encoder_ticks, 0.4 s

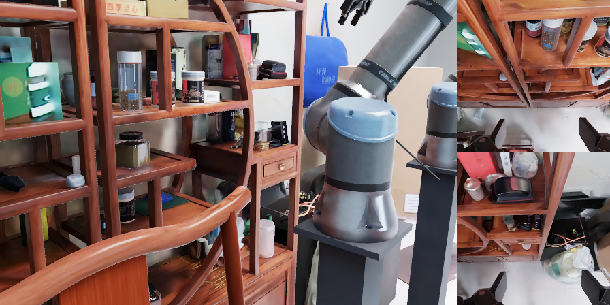R joints -73 -53 -113 -77 81 16, 374 -375 415, 49 -2 -87, -3 -100 1, 88. L joints -44 -52 -110 -85 70 43, 374 366 422, 49 2 -87, -1 -100 -3, 88. Camera -292 985 311, 65 -73 -23, -75 -67 0
1218,1447,768,1176,2965,2227,88,1546,1451,794,1083,2846,2533,88

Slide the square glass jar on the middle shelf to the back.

1218,1447,768,1176,2965,2227,88,1523,1476,699,1215,2833,2472,83
